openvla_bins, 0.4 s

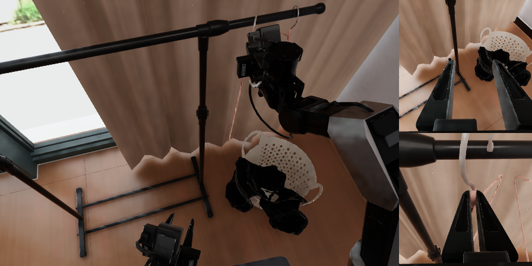R 127 -217 670, -21 -76 61, 97 -21 8, 5. L -39 192 580, 24 -57 78, 97 22 -14, 38. Camera 1001, 0 -50 -87

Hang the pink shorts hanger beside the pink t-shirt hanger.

131 118 131 128 128 128 0 129 128 128 127 128 129 106
